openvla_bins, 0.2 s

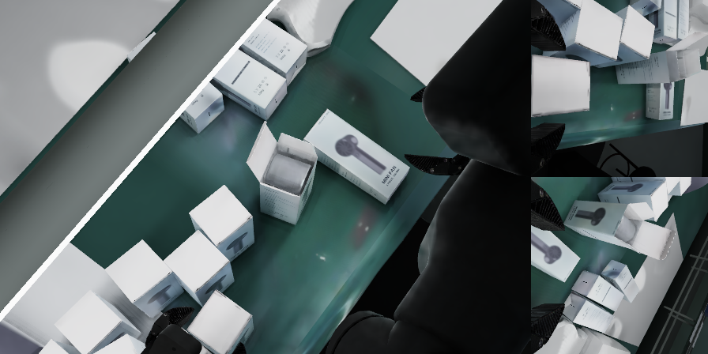R 224 -75 1109, -82 -8 57, 10 -99 2, 82. L -75 223 1042, 40 -33 85, 82 54 -18, 81. Camera 1254, 0 -31 -95

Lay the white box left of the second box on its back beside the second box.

128 128 128 128 128 128 199 132 125 136 128 128 128 196
